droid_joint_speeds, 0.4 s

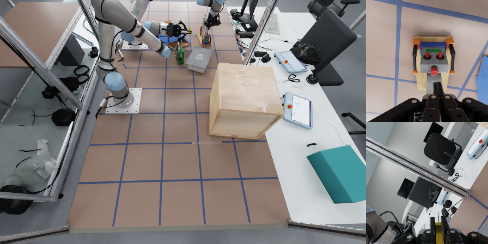R joints 129 -67 119 -222 -127 66, 510 5 322, 99 4 -14, -11 -50 -86, 11. L joints -93 -126 -67 -84 111 75, 704 303 181, -7 36 -93, -98 -19 0, 1. Camera 421 -1124 993, 3 49 -87, 100 -3 2

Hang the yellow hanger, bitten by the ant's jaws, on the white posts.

[0.00, 0.00, 0.00, 0.00, 0.00, -0.01, 1.00, 0.00, 0.00, 0.00, 0.00, 0.00, 0.00, 1.00]
